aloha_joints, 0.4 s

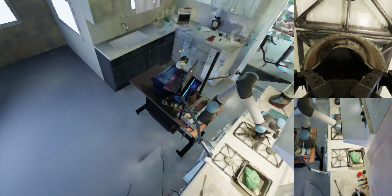R joints -177 -74 115 -126 -90 0, 481 163 55, -10 -1 -100, 7 -100 1, 72. Camera 203 -1107 1412, -48 43 -77, 67 75 0
[-3.081, -1.284, 2.008, -2.199, -1.575, -0.007, 0.84]

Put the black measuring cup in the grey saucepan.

[-3.084, -1.288, 2.018, -2.205, -1.572, -0.010, 1.00]
